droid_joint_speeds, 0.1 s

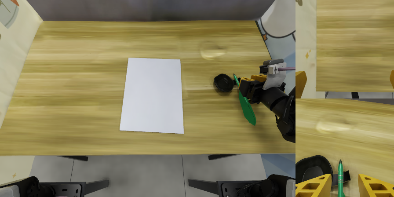R joints -17 84 18 36 -23 -16, 348 -333 70, 88 16 -45, 20 -98 5, 29. L joints 14 76 99 -84 6 13, 273 351 317, 49 3 -87, 1 -100 -3, 94. Camera 62 14 539, 42 -1 -91, -1 -100 1

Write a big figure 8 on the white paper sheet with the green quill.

[-0.02, 0.15, -0.01, 0.15, -0.03, -0.01, 0.70, 0.00, 0.00, 0.00, 0.00, 0.00, 0.00, 0.00]
